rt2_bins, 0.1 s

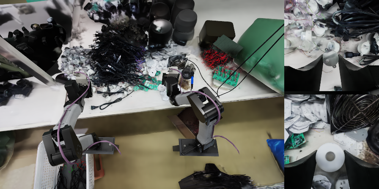R 457 -150 24, 94 -4 -33, -4 -100 2, 57. L 332 382 73, 78 3 -63, 1 -100 -3, 32. Camera -31 16 920, 37 2 -93, 2 -100 -2

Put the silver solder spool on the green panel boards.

0 128 128 128 128 128 128 209 128 128 130 129 126 128 255
